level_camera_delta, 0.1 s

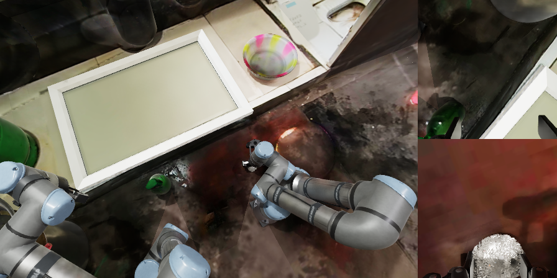R 244 1249 300, 0 100 0, 99 0 11, 51. L -482 845 102, 0 100 0, -91 0 42, 83. Camera 1263, 0 94 35, 100 0 0

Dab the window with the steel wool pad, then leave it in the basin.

R491456508500500500459 L500500500
